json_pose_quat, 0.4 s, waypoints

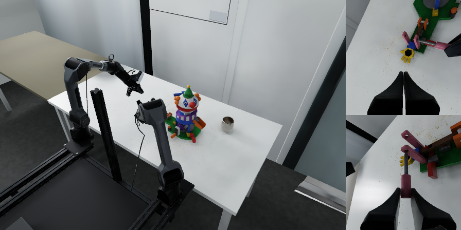R 329 122 87, 69 47 -55, -7 -71 -70, 15. L 391 221 157, 45 -40 -80, -88 -35 -32, 0. Camera -458 -636 948, 63 45 -63, 59 -81 1
{"right": {"position": [0.329, 0.122, 0.087], "rotation": [0.341, -0.862, 0.172, -0.332], "gripper": 0.015}, "left": {"position": [0.391, 0.221, 0.157], "rotation": [0.028, 0.758, -0.570, 0.316], "gripper": 0.000}}

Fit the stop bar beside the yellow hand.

{"right": {"position": [0.339, 0.121, 0.086], "rotation": [0.341, -0.863, 0.170, -0.331], "gripper": 0.000}}
